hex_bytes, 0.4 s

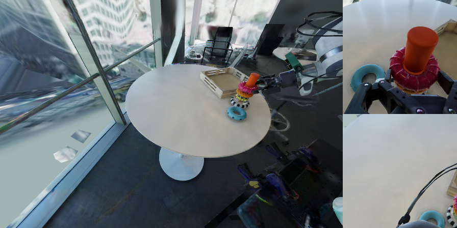R 445 349 536, -75 57 32, 40 1 92, 87. Camera 466, 1 72 69, 100 -2 0

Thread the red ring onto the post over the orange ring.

8007FF8038017F97F9000
